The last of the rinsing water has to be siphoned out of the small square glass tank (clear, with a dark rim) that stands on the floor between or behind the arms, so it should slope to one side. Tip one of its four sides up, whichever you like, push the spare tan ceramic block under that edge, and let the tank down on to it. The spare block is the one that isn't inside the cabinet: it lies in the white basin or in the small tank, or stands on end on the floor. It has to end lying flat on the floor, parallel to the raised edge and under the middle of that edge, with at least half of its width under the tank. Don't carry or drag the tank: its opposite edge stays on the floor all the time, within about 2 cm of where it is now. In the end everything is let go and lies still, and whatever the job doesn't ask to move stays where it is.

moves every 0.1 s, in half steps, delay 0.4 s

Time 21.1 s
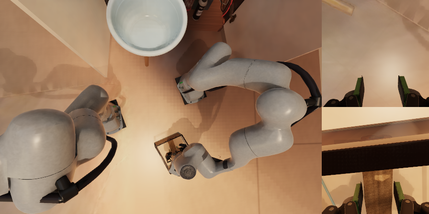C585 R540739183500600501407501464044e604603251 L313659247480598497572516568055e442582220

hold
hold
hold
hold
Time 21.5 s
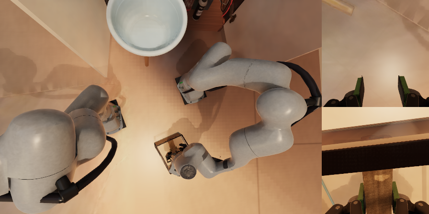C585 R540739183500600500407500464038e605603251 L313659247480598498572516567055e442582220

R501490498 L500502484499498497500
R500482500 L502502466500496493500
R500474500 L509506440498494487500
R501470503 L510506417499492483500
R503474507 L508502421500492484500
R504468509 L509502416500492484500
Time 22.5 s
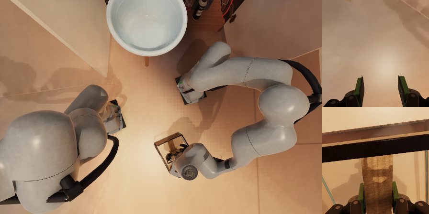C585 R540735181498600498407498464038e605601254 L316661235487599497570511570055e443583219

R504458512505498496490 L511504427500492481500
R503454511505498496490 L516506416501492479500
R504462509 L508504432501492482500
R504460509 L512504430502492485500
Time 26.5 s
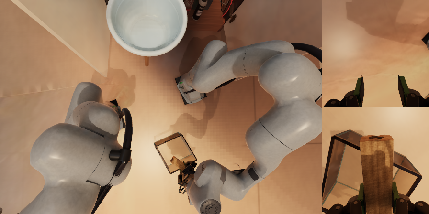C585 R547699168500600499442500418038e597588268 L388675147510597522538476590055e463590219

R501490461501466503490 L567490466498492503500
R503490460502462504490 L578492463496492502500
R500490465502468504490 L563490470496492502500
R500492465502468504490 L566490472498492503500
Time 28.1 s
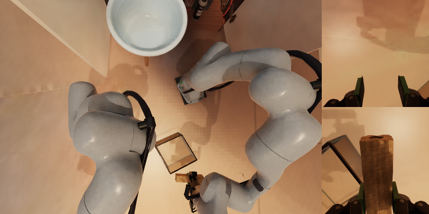C585 R556699153502600496496496400038e593591260 L433680135504598519525481595055e479597230

R496512465508466510490 L577492488494494499500
R498512461508462510490 L588494490492492498500
R495512466508468510490 L570492489494494499500
R496514465508468510490 L572492492494494499500
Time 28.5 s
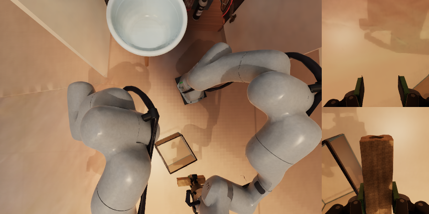C585 R558699149503600496510496401038e593592258 L445681135504598517521482596055e482599235

R496518465506468509490 L577494493494494499500
R499522462506464509490 L587494495492492498500
R496522467508470507490 L570492493494494499500
R491528473508478507490 L572492497492494498500
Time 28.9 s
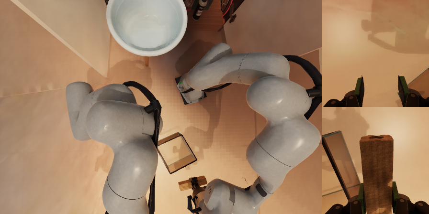C585 R560699145502600496526496403038e593594256 L458682135505599516518484597055e485601240

R487536478508484507490 L578492498492494498500
R488542481508488507490 L588494502491492495500
R488538481506490506490 L571494499492494498500
R488536481504492505490 L572494501492494498500
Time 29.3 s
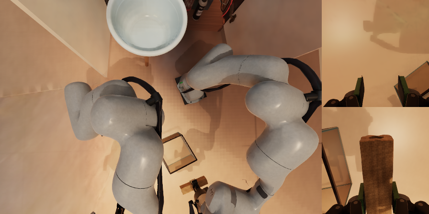C585 R562700142501600496537496407038e593595254 L468683137507599515515484598055e486602243

R489534479502492504490 L577494504491494495500
R489534479502492504490 L586496508492494493500
R490530478503494502490 L570494505493494496500
R490530478502494501490 L571496510494494494500
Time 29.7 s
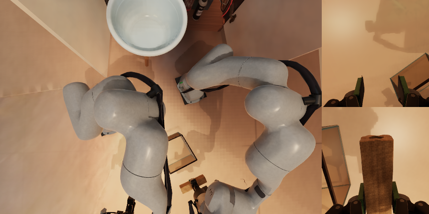C585 R562704142500600498540498408038e594597252 L480684139509599513511486598055e487603248

R490528478 L576496513492494493500
R491528476 L585496519494494491500
R493526477 L567494513492496493500
R492524479 L569496518494496491500
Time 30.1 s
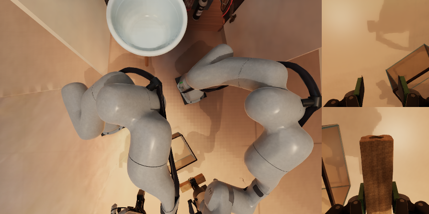C585 R562707142499600499541499409038e595598251 L491685142511599512507487599055e488604253

R494520480 L573498523495496490500
R494518480 L581500528495494490500
R494518480 L564498522495496492500
R495518478 L564498525495496492500
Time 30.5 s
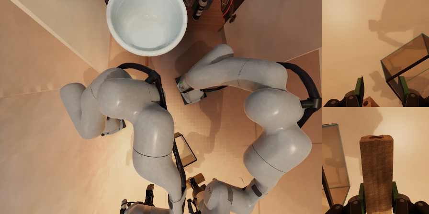C585 R561708142499600499541500409038e595599250 L503685146515598512504488599055e488604257

R494516480 L568498530496496491500
R493512484 L577498535498496487500
R496506491 L562496528496496491500
L561496530496496491500
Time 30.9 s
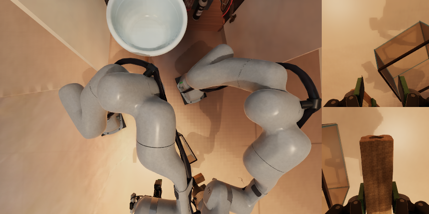C585 R561709142499600499541499409038e595600249 L513686152519597512500488599055e488605262

R505496503 L559496531497496489500
R506492506 L559496531499496490500
R503492507 L553496528498498492500
R500494507 L542494519498498492500
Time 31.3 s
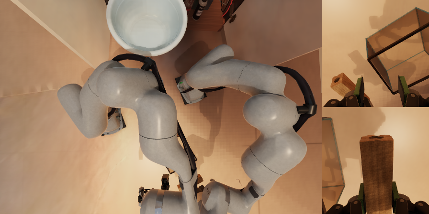C585 R560712139498600499543500410038e595603247 L524687158524596513497487599055e487605266

R500494507 L536494515497498493500
R500494507 L530492511497500493500
R501494505 L527492509499500495500
R503494507 L526492507
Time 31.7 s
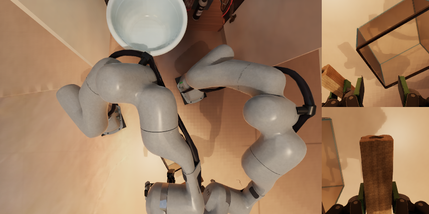C585 R561711139498600499543500410038e596603246 L531688163527595515494487599055e486605269

R504496505 L526492507
R503496507 L526492507499500495500
R501500505 L528490508497498493500
R501502505 L523490505497500493500
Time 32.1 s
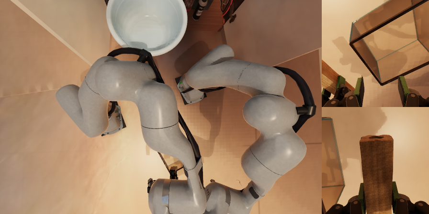C585 R560711139498600499543500410038e595603246 L534689166528595515493486599055e485606271

R501502505 L518490501
R501502503 L514490497
L512488496
L512488496
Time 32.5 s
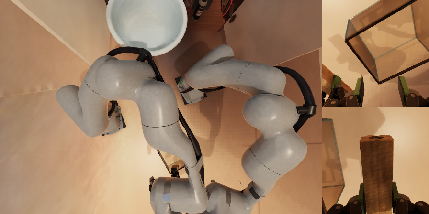C585 R561710139499600499543500410038e595602247 L536689168529594516492486599055e485606271

L509488496
L507490497
L504490498
L503492499
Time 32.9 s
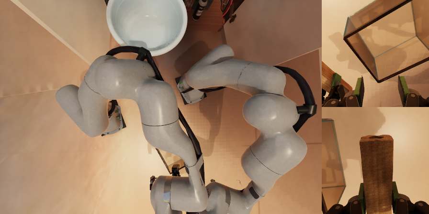C585 R560711140499600500543500410038e595602247 L537689168530594515492486599055e485606272

L503494499
L503496499
hold
hold
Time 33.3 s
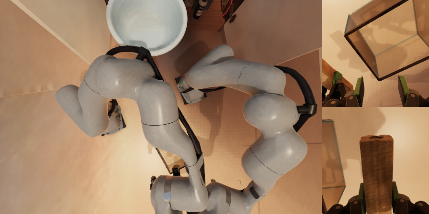C585 R561711140499600500543500410038e595602247 L538688168531594514492487599055e485606272

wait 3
R499522502
R501542503
R503570502
R505592499
R501590494
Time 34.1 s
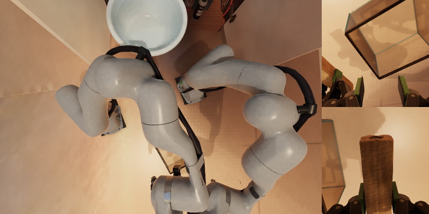C585 R561711140499600499543500410038e595602247 L538687168532594514492488599055e485605272

R496594491
R494594487
R494588487
R495580485
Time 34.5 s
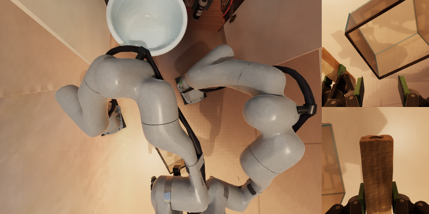C585 R562717141500600499542499409038e596603246 L538687168532594514493488599055e485605272

R495568485
R496556484
R496546484
R497540482
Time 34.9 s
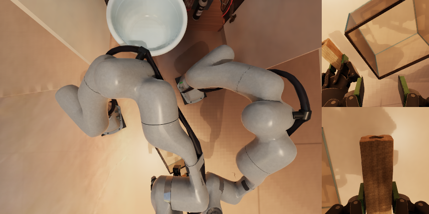C585 R562729142499600499542500409038e597608243 L538687168532594514492487599055e485605272

R495536481
R495534481
R495530481500498500528
R496526479500498500528
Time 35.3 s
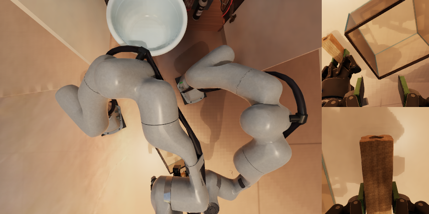C585 R562735143499600500542500409038e598611241 L538687168532594515493487599055e485605272

R498524480500498500528
R498522480500498500522
R497524482500500500509
R496526484
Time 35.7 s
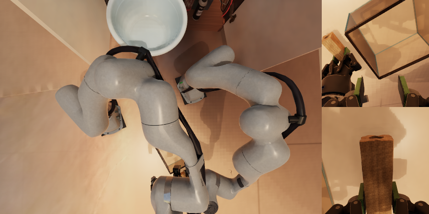C585 R562736143498600500542500409043e598612240 L538687168532594515493487599055e485605272

R497524486
R496520491
R497512493
R499504497
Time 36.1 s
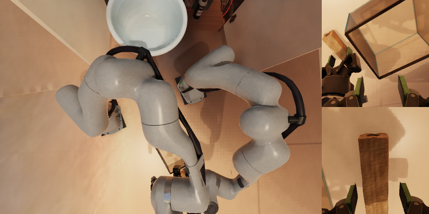C585 R562736142499600499542500409066e598612240 L538687168532594515493487599055e485605272

R503496499
R503492502
R504480505
R503470507
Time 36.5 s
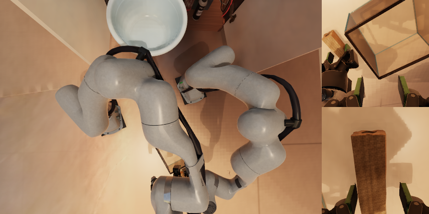C585 R561740140498600499543500409066e598615238 L538687168532594515492487599055e485606272

R503444507
R503418511
R505406510502508497500
R509406512503516499500
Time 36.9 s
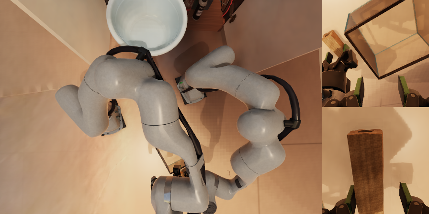C585 R561740139498600499543500410066e599616238 L538687168532594515492487599055e485606272

R511430509504532500500
R511458509505544503500
R508482507507552504500
R505496503506554506500
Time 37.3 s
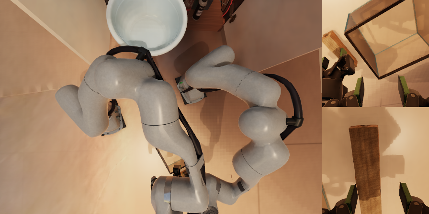C585 R561730137500600497541497409066e598613239 L538687168532594515492487599055e485606272

R503500499506556506500
R499504495506558506500
R501506491504558505500 L507512497497492501500
R501506487503558507500 L513524494496486500500
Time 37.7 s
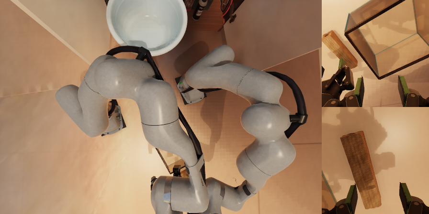C585 R564725136502600498522497403066e598611241 L538687168532594515492487599055e485606272

R501506487503558507500 L526546488492474498500
R504506486503558507500 L536562480489466495500
R504506486504560505500 L546572474486458492500
R504504486504560505500 L556574473484456488500
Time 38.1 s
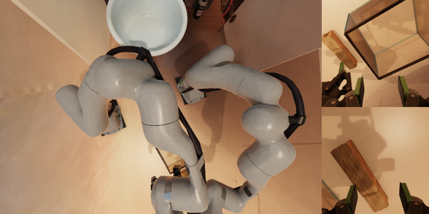C585 R565725135502600499495499400066e599613240 L539688168531594515491487599055e485606271

R502504485504560505500 L558568474485460486500
R500502484501560505500 L555562479487466487500
R499502486501560505500 L549558488489476491500
R499502486501560505500 L547558496491486492500
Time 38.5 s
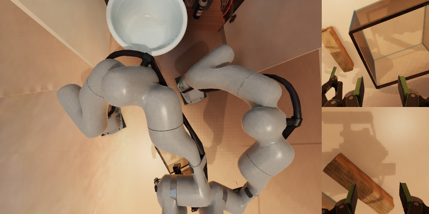C585 R567726132502600499464500407066e601617238 L543700166528595516471492595055e489609267

R501502487504560505500 L542550500494492491500
R499502486504560505500 L538542502494496491500
R499502486503560507500 L535530500495498492500
R498504485503560507500 L532520498495498492500
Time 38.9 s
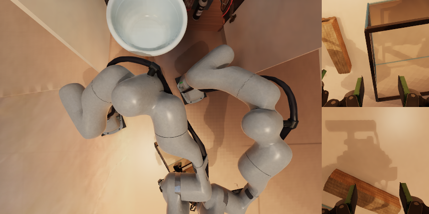C585 R569727129502600499440500420066e602620237 L548711164527595517458496591055e493613262

R495522490503552507500 L530506497496498491500
R490538497501544505500 L526496495495498490500
R485550502501530505500 L525488497495498490500
R480550506501520505500 L525484497495498490500
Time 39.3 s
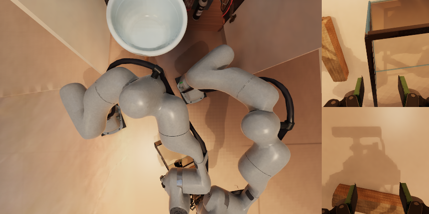C585 R570728127502600499420501440066e603624235 L550719165526595517457496590055e496617262

R479544504500514507500 L524484498497498489500
R481534500499512506500 L524484498497498489500
R485520498497510505500 L519486500498498492500
R485514498497510505500 L511490502
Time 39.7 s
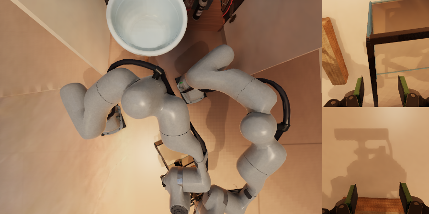C585 R571734127502600501412503452066e604628234 L551720165526595516457496590055e497618261

R485512498498510503500 L505492503
R486514501498508503500 L502494504
R484516500498508503500 L500494504
R484518500498508503500 L500494504
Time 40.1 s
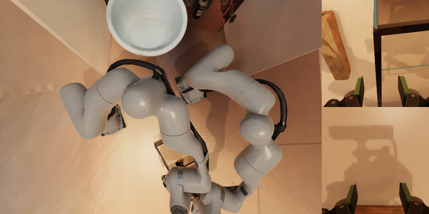C585 R570739128501600501412502453066e605631233 L553719165529594515456499590055e497618261

R484512500498508503500 L500494504
R485506498497508505500 L500496504
R485500498497508505500 L499496506
R488498497498506503500 L499498506
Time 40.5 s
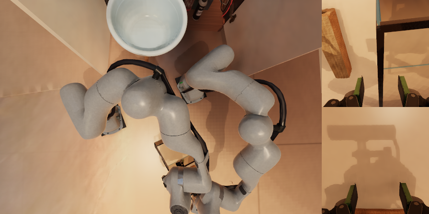C585 R570742128502600501411502454066e605632233 L554719164530594515456500590055e497618261

R488498497498506503500 L499498506
R488498497498506503500 L498498503
R489498498498506503500 L496500502
R490498501498506503500 L495500501
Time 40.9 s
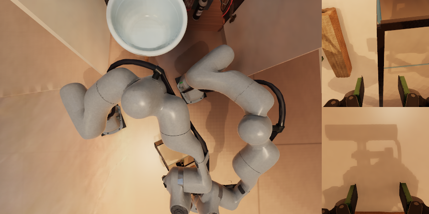C585 R570743128501600501411502454066e605633232 L554719164530594515456500590055e497618261

R493500503 L495502501
R494500506 L495502501
R497500505
R499498506
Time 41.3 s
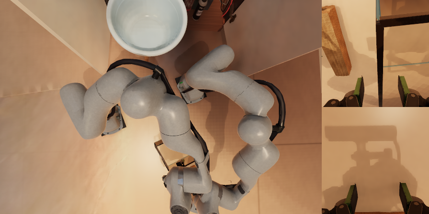C585 R569743127501600500410501456066e605633232 L554718165530594515456500590055e496617262

R500498504
R501498503
R502498504
hold
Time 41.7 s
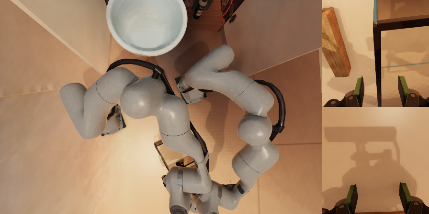C585 R568743128500600500410500457066e605633232 L553718165530594516456499590055e496617262

hold
hold
hold
hold
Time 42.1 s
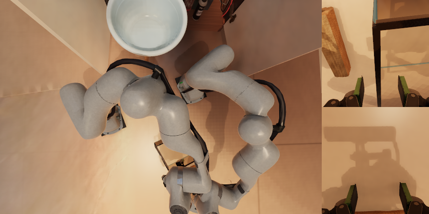C585 R568743128500600500410499457066e605632233 L554718165530594516456499590055e496617262

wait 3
L501500498500500500485
L502500497502500501485
L502500497502500501460
L504500498502500501460
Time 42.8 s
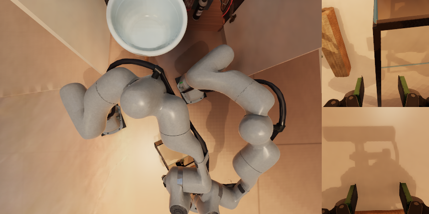C585 R568743128499600500410499457066e606632233 L554718165530594515456499590055e496617262

L504500498502500501461
L502500497502500501476
L504500498502500501491
L504502498502500501495
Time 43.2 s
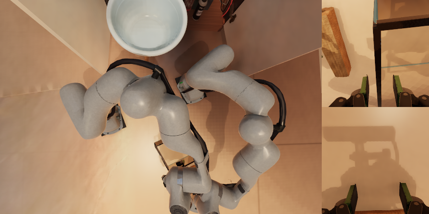C585 R568743128499600500410499457066e606632233 L554718165530594515456499590032e496617262

L504502498502500501495
L504502498502500501495
hold
hold
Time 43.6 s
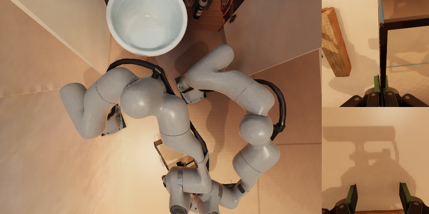C585 R568743128499600500410499457066e606632233 L554718165530594515456500590005e496617262

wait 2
L499496502496500500495
L498490503494500499495
L497480510487500494495
L494470513481500493495
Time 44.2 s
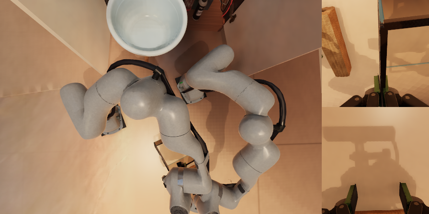C585 R568743128499600500410499457066e606632233 L554718165530594516456499590005e496617261

L491460518477500491495
L489454522475500487495
L487450525476500485495
L486452527477500484495
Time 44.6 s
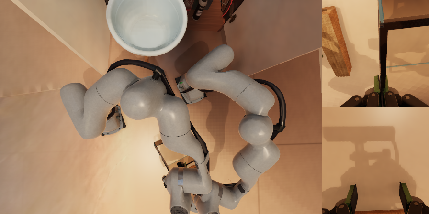C585 R568743128499600500410499457066e606632233 L554718164530594515456500590005e496617262

L486454527478500482495
L485454528479500480495
L483458527481500481495
L483460527483500482495
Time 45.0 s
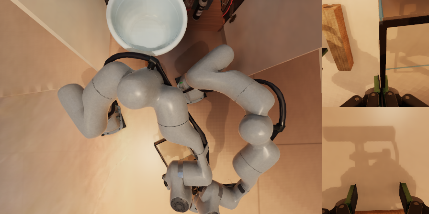C585 R568743128499600500410499457066e606632233 L553714167531595506455509589005e493616269

L485466524484500483495
L486468519486500485495
L487470518486502485495
L486472515488502486495
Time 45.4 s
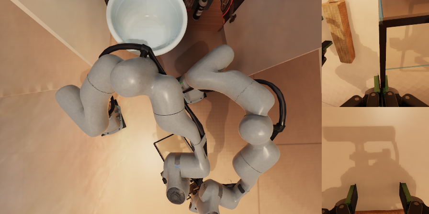C585 R568743128499600500410499457066e606632233 L552710170534594498456519588005e489614278

L486472515488500486495
L486472515488500488495
L488476512490500489495
L489478507493500489495
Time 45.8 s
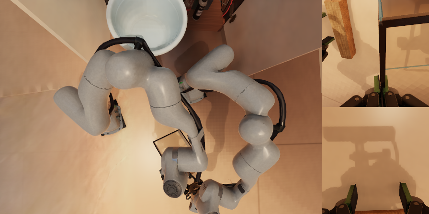C585 R568743128499600500410499457066e606632233 L551708172537593493456524587005e486613283

L491480504493500489495
L491480499493502489495
L491480499493502489495
L491480499493500489495
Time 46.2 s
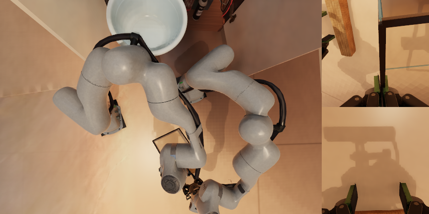C585 R568743128499600500410499457066e606632233 L551707174538592491456527586005e483613286

L493480500494500491495
L496484500496500495495
L500490500
L504494498
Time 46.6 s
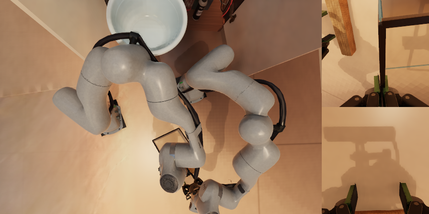C585 R568743128500600500410500457066e606632233 L550706174540591490457528586005e483613287

L507496497
L507496497
L507496497
L507498497
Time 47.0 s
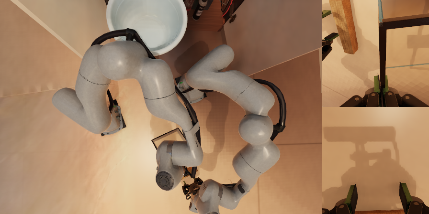C585 R568743128500600500410500457066e606632233 L549705175542590488458531585005e481612289

L505498499
L505498499
L505498499
L505498499
L504500498
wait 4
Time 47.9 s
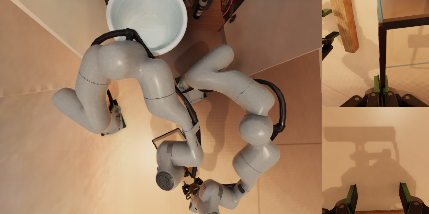C585 R568743128500600500410500457066e606632233 L550704175542590488458532585005e481612289

hold
L499504502
L499504502
R492500516504500500500 L499504502
